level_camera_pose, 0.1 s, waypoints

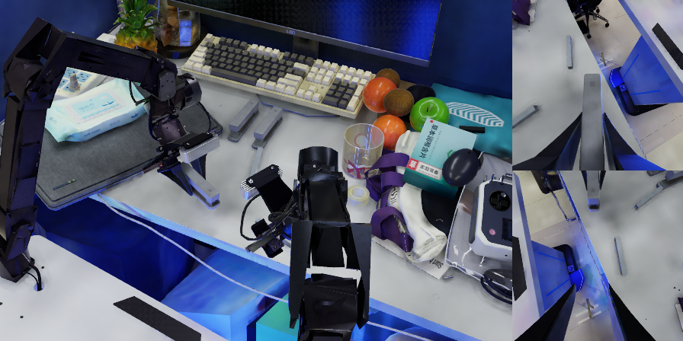R 23 922 817, -37 82 43, 77 1 64, 39. L -117 966 982, 42 75 -51, -77 -1 -64, 27. Camera 1024, 0 69 73, 100 0 0
R506731454463582543577501564039 L471742496542575449423499436027

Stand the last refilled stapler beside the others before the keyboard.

R506731454462582543576501565040 L471741496543574448423500436017
